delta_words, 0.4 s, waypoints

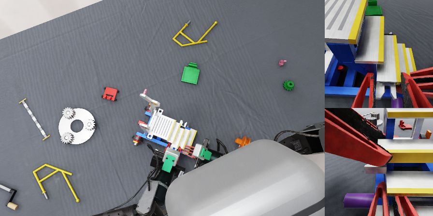R 71 878 64, -90 26 36, 37 -1 93, 8. L 39 834 59, 33 49 80, 93 -2 -37, 26. Camera 923, 0 97 23, 100 0 0

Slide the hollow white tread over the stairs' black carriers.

R right 0 tipaway 0 close 8 L left 1 down 1 near 1 tipaway 0 open 15
